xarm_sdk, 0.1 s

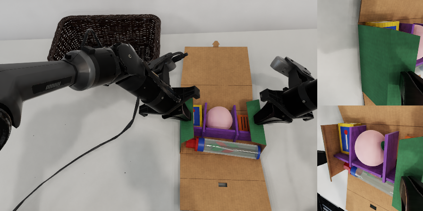R 283 -195 77, 3 57 -82, -6 -82 -57, 0. L 295 -29 84, -3 -57 -82, -4 -82 57, 0. Camera 6 11 625, 50 4 -86, -1 -100 -5
right.set_servo_cartesian([283.4, -195.5, 76.7, -145.3, 0.5, -3.8])
right.set_gripper_position(0)
left.set_servo_cartesian([295.1, -28.7, 83.5, 144.9, -0.3, -2.9])
left.set_gripper_position(0)

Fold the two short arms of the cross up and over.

right.set_servo_cartesian([282.2, -196.4, 74.6, -145.5, 0.7, -3.4])
left.set_servo_cartesian([293.2, -26.7, 78.5, 145.4, -0.1, -2.7])
